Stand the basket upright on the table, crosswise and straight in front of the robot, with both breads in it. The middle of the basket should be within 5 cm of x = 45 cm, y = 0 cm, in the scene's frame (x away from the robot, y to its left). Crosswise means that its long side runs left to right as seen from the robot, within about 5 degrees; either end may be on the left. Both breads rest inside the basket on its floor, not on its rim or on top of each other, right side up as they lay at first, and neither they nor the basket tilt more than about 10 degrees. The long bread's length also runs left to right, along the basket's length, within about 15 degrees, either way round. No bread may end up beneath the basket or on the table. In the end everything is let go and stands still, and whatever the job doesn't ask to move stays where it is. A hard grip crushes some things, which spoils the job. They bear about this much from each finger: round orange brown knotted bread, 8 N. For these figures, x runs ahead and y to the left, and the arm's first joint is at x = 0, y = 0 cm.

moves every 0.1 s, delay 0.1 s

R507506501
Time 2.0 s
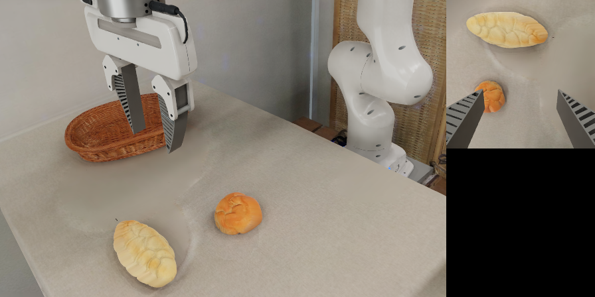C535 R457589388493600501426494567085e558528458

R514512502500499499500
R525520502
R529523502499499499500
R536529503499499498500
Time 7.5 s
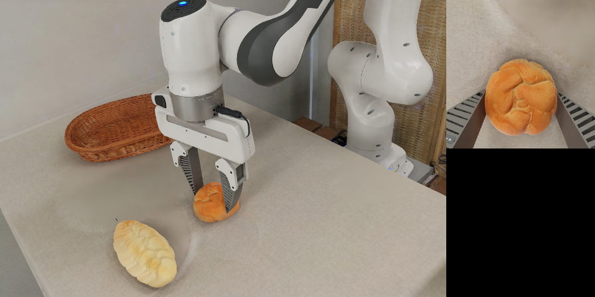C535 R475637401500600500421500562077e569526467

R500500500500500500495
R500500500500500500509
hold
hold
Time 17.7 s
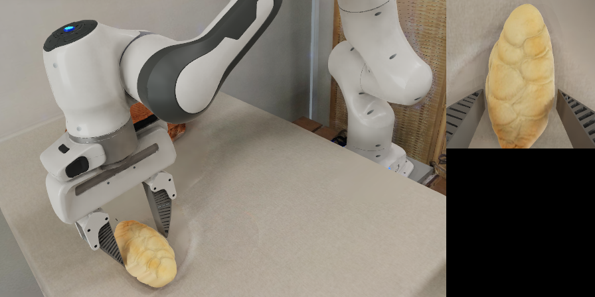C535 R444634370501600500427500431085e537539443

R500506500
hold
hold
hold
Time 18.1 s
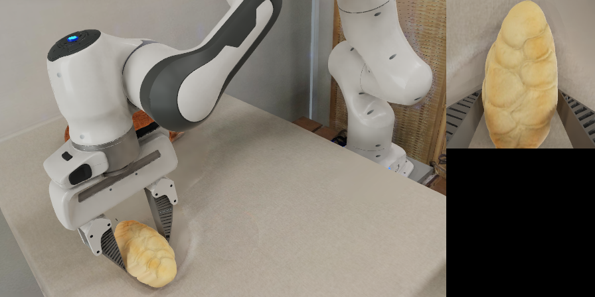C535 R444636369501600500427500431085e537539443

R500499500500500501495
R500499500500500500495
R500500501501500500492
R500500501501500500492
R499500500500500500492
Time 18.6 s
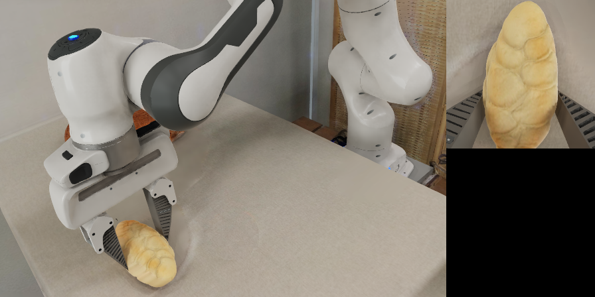C535 R444636370500600500428500431077e537539443

R500500499500500500492
R500500499500500500492
R500500499500500500492
R500500500500500500495
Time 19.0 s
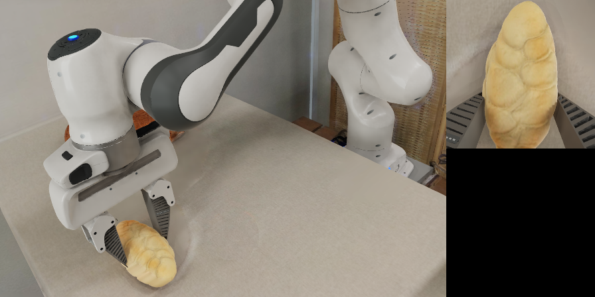C535 R444636370500600500427500431072e537539443

R500500500500500500495
R500500500500500500506
hold
hold
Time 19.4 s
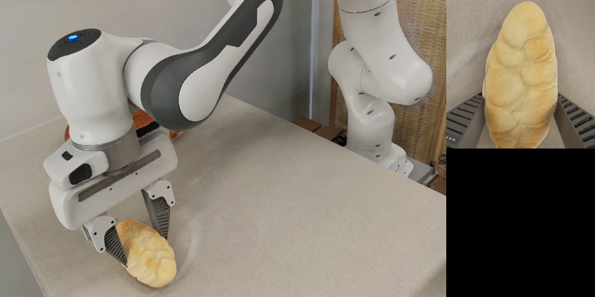C535 R444636369500600500428500431072e537539443

hold
R500490500
R500480500
R500467502500503500500
R501462504500506500500
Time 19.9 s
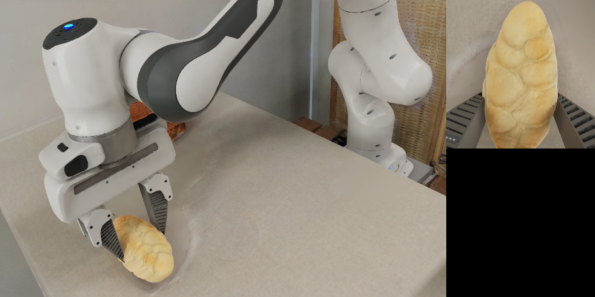C535 R444630369500600500427500432072e538538444

R499461516500513500500
R497462526500520499500
R493472545500525499500
R491482555500527500500
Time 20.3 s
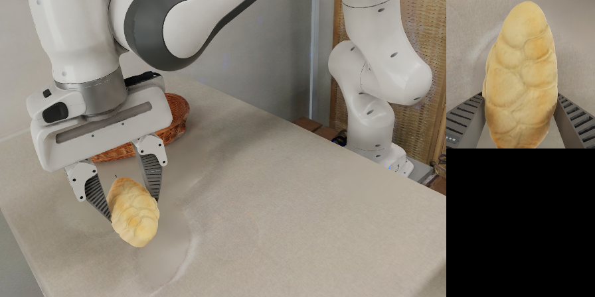C535 R443616375500600500415500447072e540536446

R490495562500527500500
R491499561500528500500
R491500560500528500500
R490500560500528501500
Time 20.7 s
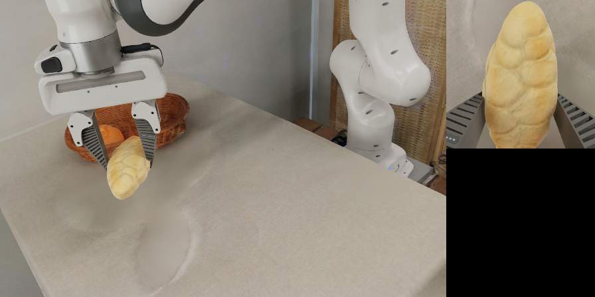C535 R437611404501600501400501492072e545532455

R491499561499528501500
R491499560499527500500
R490499560500527500500
R490499560500528500500
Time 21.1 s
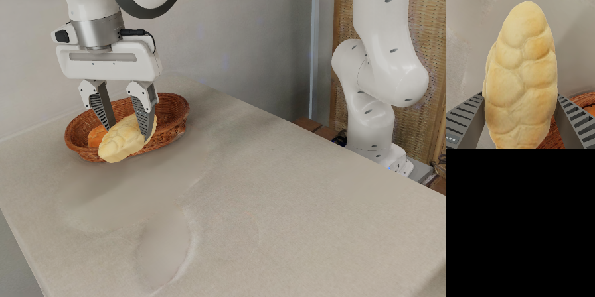C535 R433611430500600500406500535072e548530462

R491499560500528500500
R491498561500527500500
R490498558500527500500
R490499557500527500500
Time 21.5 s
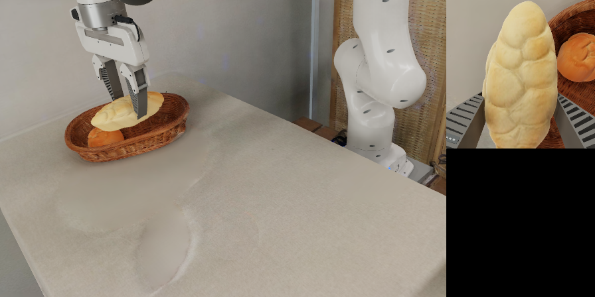C535 R428610457500600500429500571072e548529466

R490500552500524500500
R491501548500522500500
R492503539500519499500
R494505534499516499500
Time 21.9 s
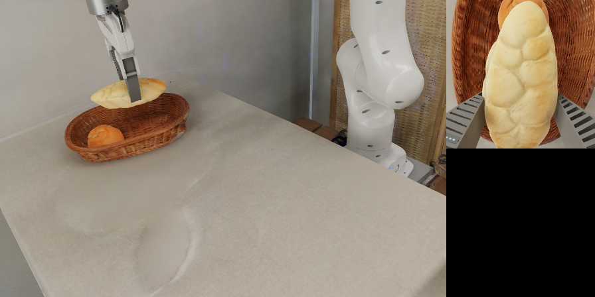C535 R424610479500600501459499591072e544531469

R496511521499511500500
R498515512500506500500
R499511502
R499504500
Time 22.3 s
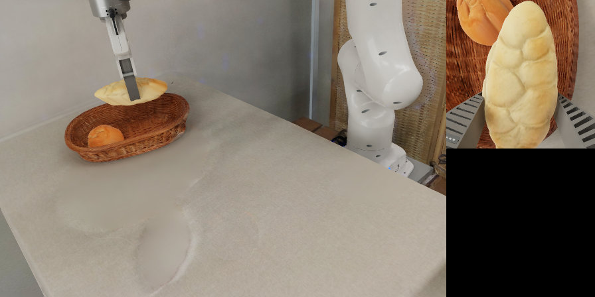C535 R422615488501600500472500596072e541532470

R500498500
R501498500
hold
hold
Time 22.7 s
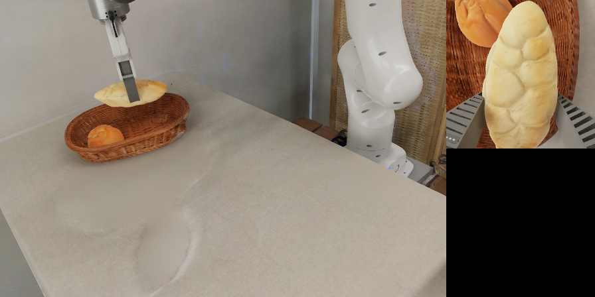C535 R422615487501600500472500596072e540532470

R501510500
R501520500
R500530500
R498532500
R498528499
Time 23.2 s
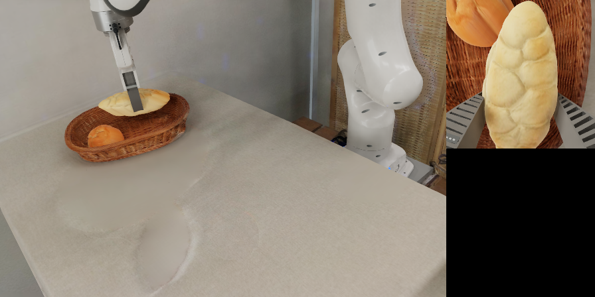C535 R422624488501600501473500596072e540532469

R499523499
R499516499
R499513499
R499507499
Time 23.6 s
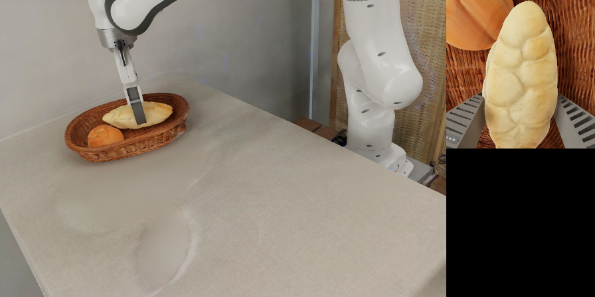C535 R422633488501600501473500596072e538533469

R499502499
hold
hold
R499500499499500501514
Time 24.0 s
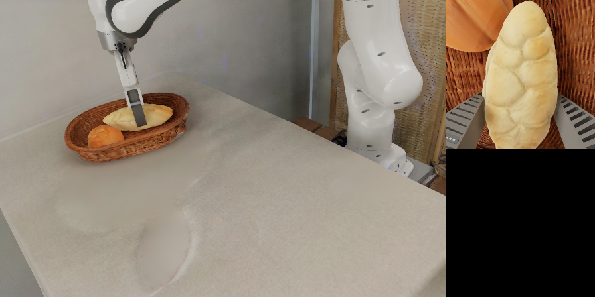C535 R422634488501600501473500596072e538533469

R499500499499500501514
R500501500500500500508
hold
hold
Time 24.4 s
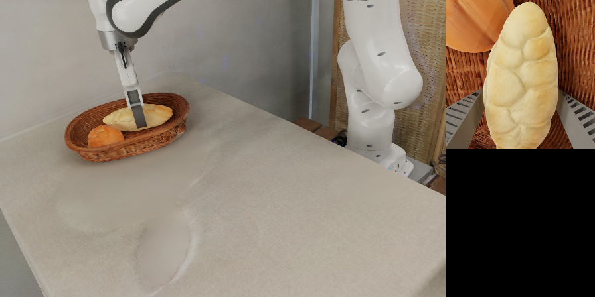C535 R422634487500600500473500596085e538533469

hold
R500490501
R500480501
R501466499
R502460499
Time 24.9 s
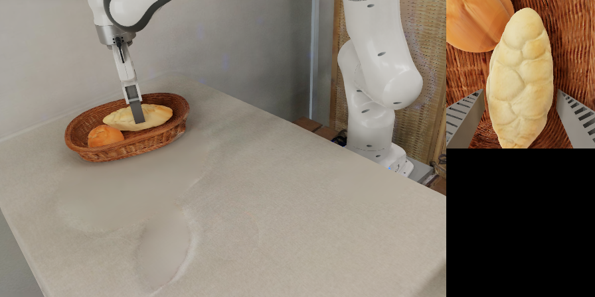C535 R422630487500600500473500596085e538533469

R503461483506499501500
R504464468511498503500
R507483447515498504500
R509499445514499504500
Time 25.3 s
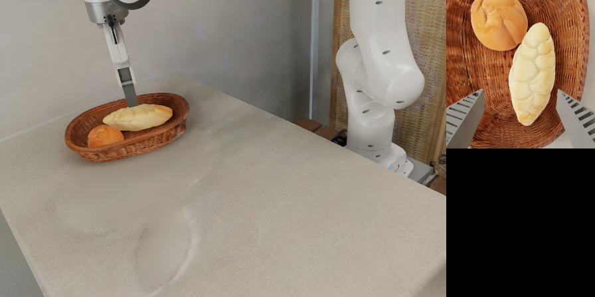C535 R423612478497599511471489595085e544531467

R507510451513499504500
R504507456512499504500
R505502464510499503500
R505502467508499503500
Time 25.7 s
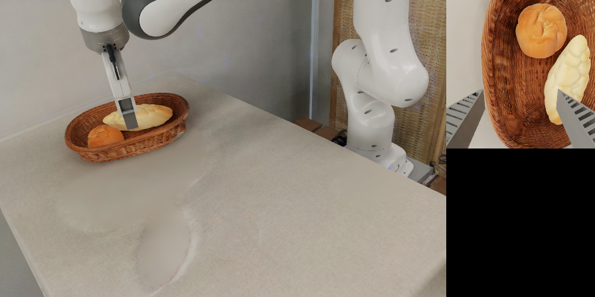C535 R425614459491596527470472591085e548529463

R503503475506500502500
R503503479506500502500
R501501491503500501500
R500499498
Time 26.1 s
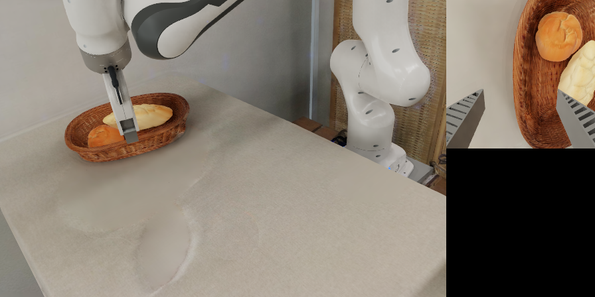C535 R427615446488592537470461587085e548530460

R500499503
hold
R501501498
hold
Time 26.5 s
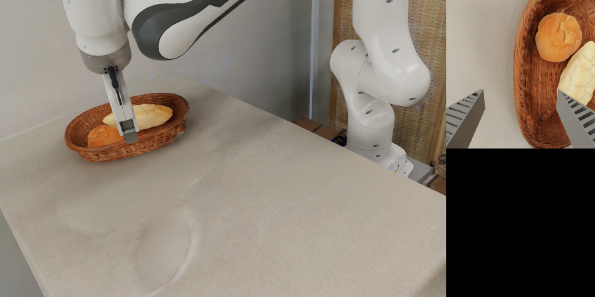C535 R427615446487592537470461587085e548530459

hold
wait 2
R499507503500500500460
R498514506500500500460
R496524510500500500474
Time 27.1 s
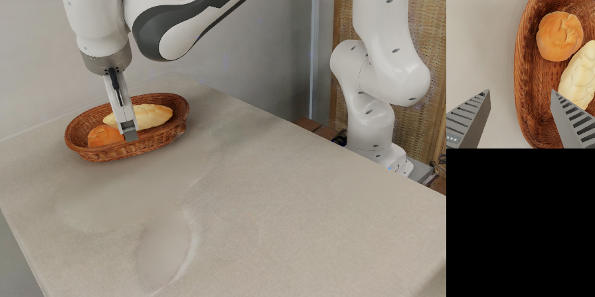C535 R427616446488592537470461587070e548530460

R494529511500500500494
R495528511
R495524510
R497516507
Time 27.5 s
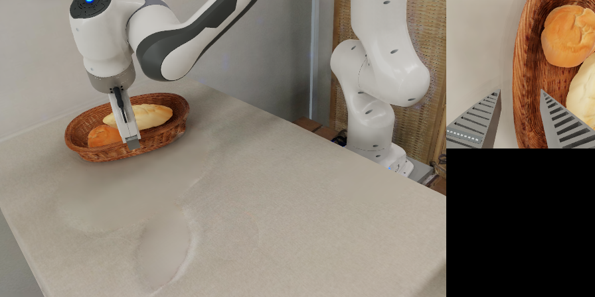C535 R425628451488592537470462587045e546531459

R497513506
R498506503
R498502502
hold
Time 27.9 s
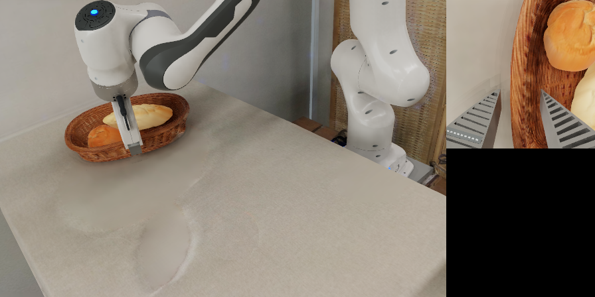C535 R425633453488592536470462587045e544531459

hold
hold
R499500500501500501460
R499500500501500500460
R500500499500500500471
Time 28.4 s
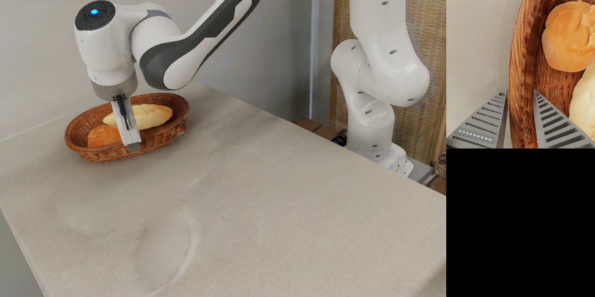C535 R424632453488592537470461587022e544531459

R500500500500500500487
R501501500500500500487
R501501499500500500487
R501501499
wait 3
R501492499
R502483498499502500490
